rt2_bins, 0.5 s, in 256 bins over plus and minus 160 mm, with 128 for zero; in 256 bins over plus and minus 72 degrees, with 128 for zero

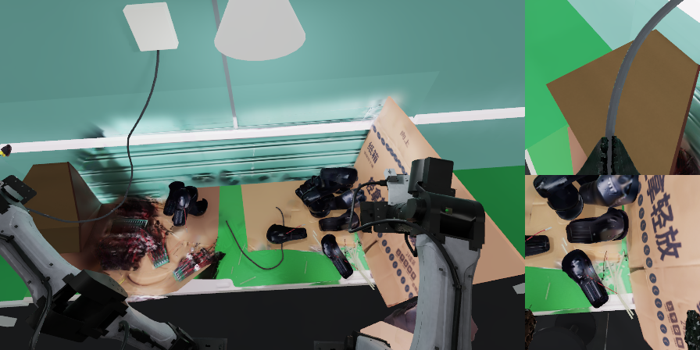R 274 -278 303, 45 0 -89, -2 -100 -1, 94. L 299 653 360, 43 70 -57, 86 -52 1, 5. Camera -17 -23 865, 60 6 -80, 3 -100 -5

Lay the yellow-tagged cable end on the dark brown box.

0 129 130 126 128 128 130 0 153 175 58 128 143 124 255
